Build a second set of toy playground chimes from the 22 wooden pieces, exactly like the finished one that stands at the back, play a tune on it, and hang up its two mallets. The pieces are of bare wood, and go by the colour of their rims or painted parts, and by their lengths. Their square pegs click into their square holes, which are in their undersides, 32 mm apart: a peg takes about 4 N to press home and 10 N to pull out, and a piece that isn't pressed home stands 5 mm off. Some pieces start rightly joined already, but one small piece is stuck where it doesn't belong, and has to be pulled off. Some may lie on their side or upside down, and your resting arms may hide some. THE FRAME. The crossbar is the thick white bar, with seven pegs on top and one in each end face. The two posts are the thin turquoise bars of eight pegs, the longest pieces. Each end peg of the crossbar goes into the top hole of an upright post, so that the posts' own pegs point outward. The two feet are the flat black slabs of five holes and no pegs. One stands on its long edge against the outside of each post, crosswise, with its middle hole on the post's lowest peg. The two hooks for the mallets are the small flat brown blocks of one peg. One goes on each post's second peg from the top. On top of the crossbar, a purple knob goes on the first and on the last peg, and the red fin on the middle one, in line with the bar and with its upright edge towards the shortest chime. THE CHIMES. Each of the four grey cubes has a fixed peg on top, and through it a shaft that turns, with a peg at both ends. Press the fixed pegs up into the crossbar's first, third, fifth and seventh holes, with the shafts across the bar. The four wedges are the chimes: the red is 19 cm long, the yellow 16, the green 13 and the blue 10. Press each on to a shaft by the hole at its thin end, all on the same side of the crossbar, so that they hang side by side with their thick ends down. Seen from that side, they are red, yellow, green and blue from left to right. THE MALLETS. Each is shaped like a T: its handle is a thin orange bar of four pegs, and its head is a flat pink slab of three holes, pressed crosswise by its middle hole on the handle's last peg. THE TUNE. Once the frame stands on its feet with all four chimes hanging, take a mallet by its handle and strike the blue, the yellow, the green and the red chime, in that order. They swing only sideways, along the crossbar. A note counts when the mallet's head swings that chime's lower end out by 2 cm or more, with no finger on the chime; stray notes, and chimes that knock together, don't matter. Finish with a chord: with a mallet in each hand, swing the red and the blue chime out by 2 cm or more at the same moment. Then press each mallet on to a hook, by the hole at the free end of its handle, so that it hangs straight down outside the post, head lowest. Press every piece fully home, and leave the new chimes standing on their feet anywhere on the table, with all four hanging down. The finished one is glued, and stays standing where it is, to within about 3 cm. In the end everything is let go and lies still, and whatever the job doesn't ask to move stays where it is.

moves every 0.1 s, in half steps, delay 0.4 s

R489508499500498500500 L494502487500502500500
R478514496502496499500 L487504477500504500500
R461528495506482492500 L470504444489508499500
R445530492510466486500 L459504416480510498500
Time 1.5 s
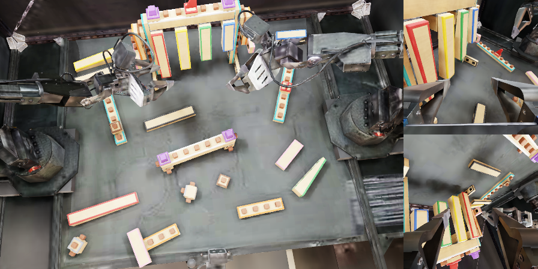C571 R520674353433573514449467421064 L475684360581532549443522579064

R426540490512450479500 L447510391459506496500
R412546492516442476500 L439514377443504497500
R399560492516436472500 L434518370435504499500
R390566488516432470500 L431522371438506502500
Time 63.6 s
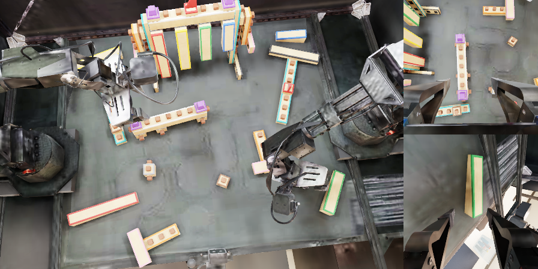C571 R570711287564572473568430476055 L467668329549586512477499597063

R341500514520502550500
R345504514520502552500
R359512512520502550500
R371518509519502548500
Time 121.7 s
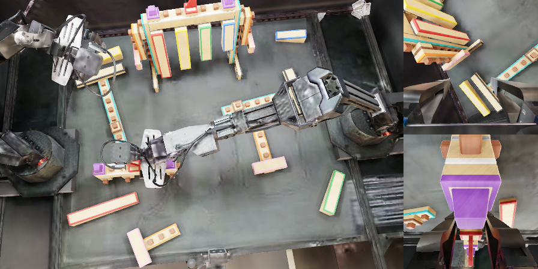C571 R455712303450586494510498400032 L436673362547584528535454582063

R521552506502502487490
R521548506503502489490
R521548506503502489490
R521550506500502487490
R516536505501502489490 L501512491499502503500
R509524503500500494490 L500524481497506503500
R504512501501500497490 L502550458489526512500
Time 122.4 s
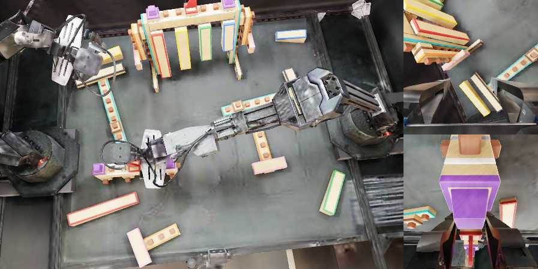C571 R455712303450586494509499400031 L436673362547584528535454582063

R500502500500500500490 L500570439483544520500
R502492499 L498594419475558527500
R504482499 L498608404472566530500
R513454496 L498616400468566533500
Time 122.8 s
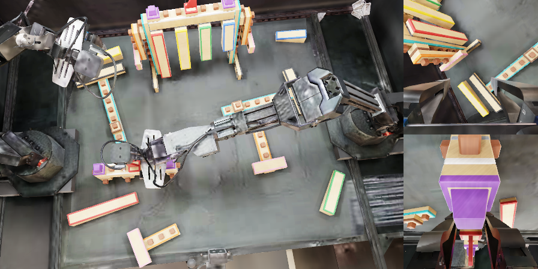C571 R455712303450586494509499400031 L436675361546585526538455581063

R524432495499504498490 L497618403470566532500
R551408482500506500490 L496608413473558529500
R571394474499508503490 L496600426478550524500
R598390459499504504490 L497588442484532515500
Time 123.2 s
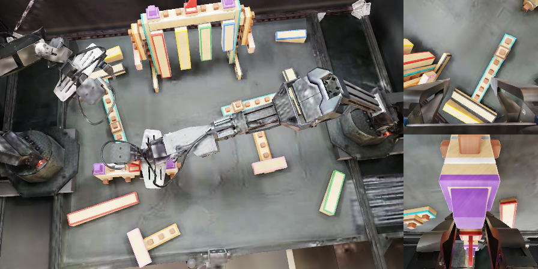C571 R456712304451587495509499400031 L436691348536593500570473566063

R614394450499504504490 L498580454490518509500
R624400449499504504490 L496550472495508506500
R628408454499504503490 L495524483497504503500
R632416459 L493508490
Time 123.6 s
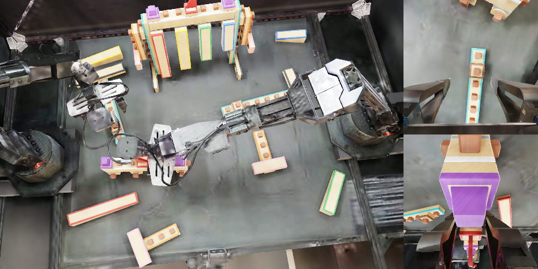C571 R465702304453588498503499400031 L436709334517596477591494541063

R632420461501504502490 L493504490
R632424461500504500490 L491504490
R634428459502504499490 L491504490
R635434462502504499490 L494502494
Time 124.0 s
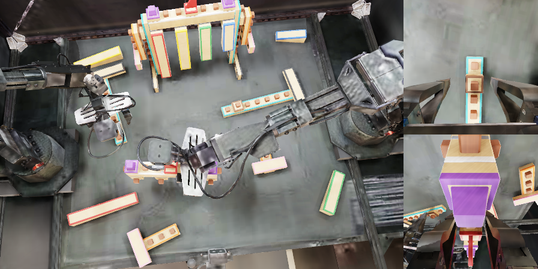C571 R486687296453588499498498400031 L436716331513596474593497537063

R634438465502504499490 L497500497
R622444468502504499490
R614450471502504499490
R598460478504506499490
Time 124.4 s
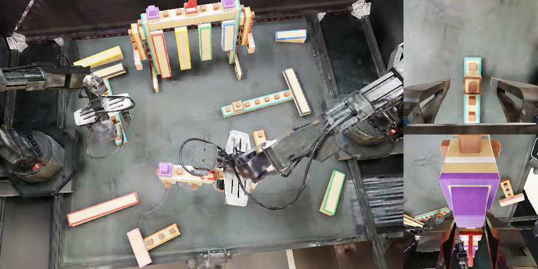C571 R508675290453588501493497400031 L435717330513596473593498537063

R584464480504506499490
R551480490
R522492497
R505500503
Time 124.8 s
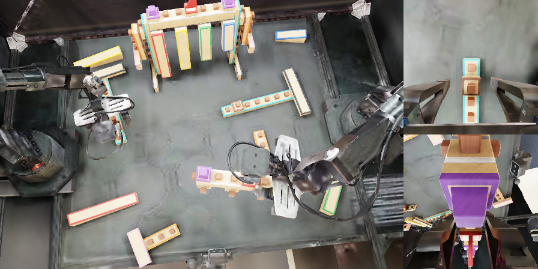C571 R529665284453588502488496401031 L435717330512595473593498536063

hold
R501504502
R499504503
hold
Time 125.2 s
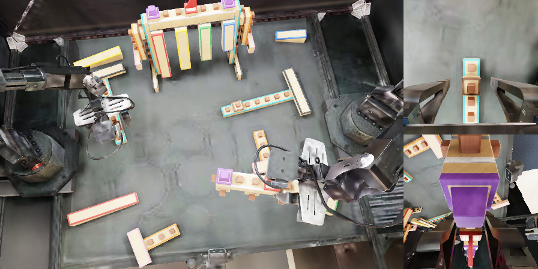C571 R537661281453588503487496401031 L435717330512595473593498536063

hold
hold
R502504499
hold
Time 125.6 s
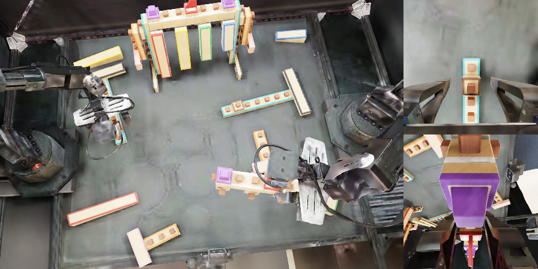C571 R537661282453588504486497401031 L435717330512595473593498536063

L501508497
L503518495
L501526491
L501528491
L502526493
L500524494
L498522494
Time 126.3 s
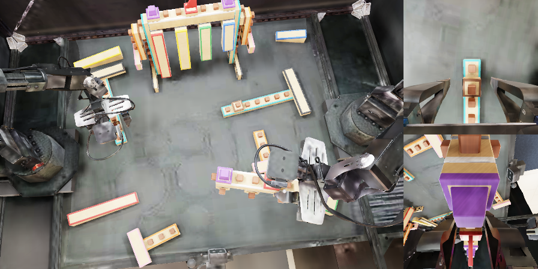C571 R537661282453588504486498401031 L436718329513596473593497536063

L498520494
L498520494
L498518494
L498512494500500500488
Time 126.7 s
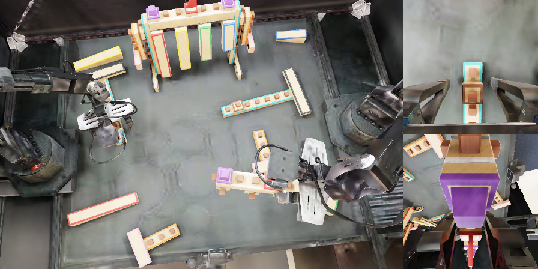C571 R537661282453588504487498401031 L436722328513596473593497536063

L499506496500500500488
L497504499499500503492
L497504499
L497504499
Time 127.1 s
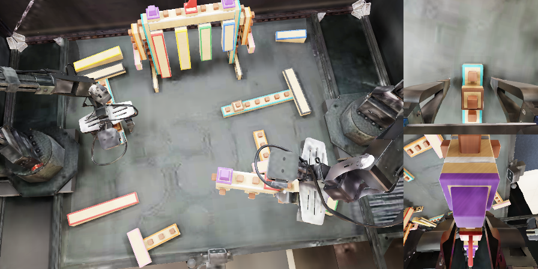C571 R537661282453588504486498401031 L436725328513596474593497536061

hold
hold
L500502500500500500489
L501500502500500500489
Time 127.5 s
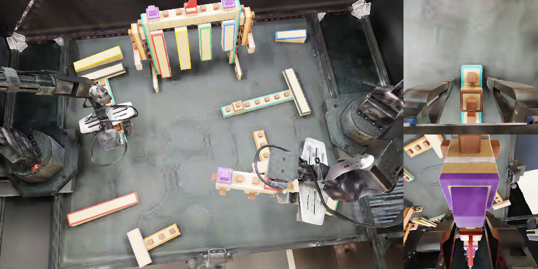C571 R537661282453588505486498401031 L436725327513595473593497536052

L503500501502500499493
hold
hold
hold
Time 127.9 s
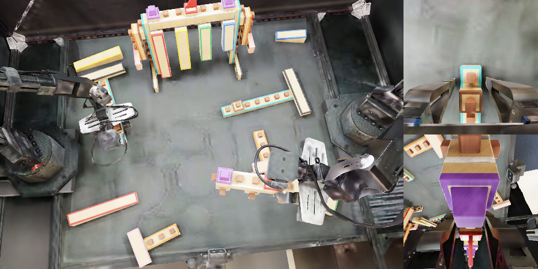C571 R537661282453588505486498401031 L436726327512595473593498536045

hold
L500498500500500500460
L500500500500500500460
L500498500500500500470
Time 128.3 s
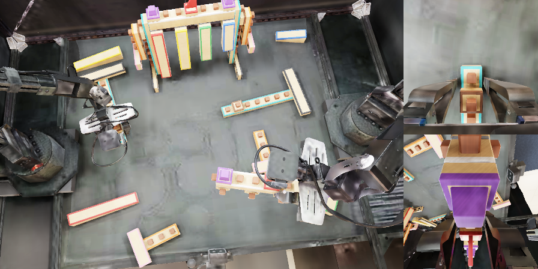C571 R537661282453588505486498401031 L436726327512596474593498536041

L500498500500500500470
L500498500500500500470
hold
hold
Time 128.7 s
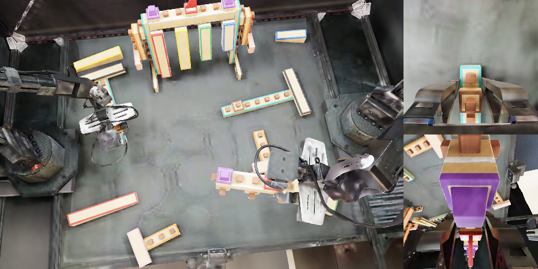C571 R537661282453588505486498401031 L436726327512596474593498536031

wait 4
L500476500
L500454500
L506440500514496483490
L515436500527490466490
L518430490537484449490
L521428485538482440490
L527422479531482430490
L534418475524484423490
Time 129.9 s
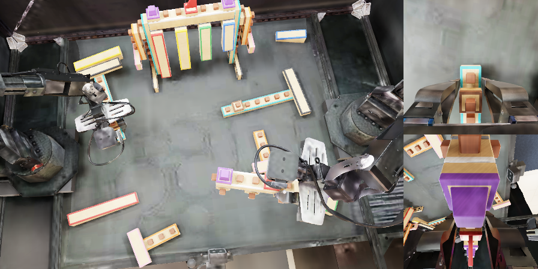C571 R537661282453588505486498401031 L437717327519596478592491538031

L544412466508484418490
L553404456499488416490
L564400449480492422490
L575396439471498427490
